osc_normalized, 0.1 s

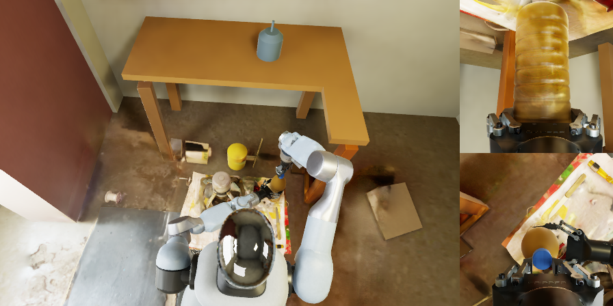R 566 -206 282, 0 1 -100, -69 72 1, 30. L 573 -217 156, 62 -75 -25, 77 64 0, 80. Camera -139 35 1568, 54 3 -84, 7 -100 1

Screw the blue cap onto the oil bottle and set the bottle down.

[-0.001, 0.000, -0.011, -0.002, 0.000, -0.188, 1.00, 0.000, 0.000, 0.000, 0.000, 0.000, 0.000, 0.25]
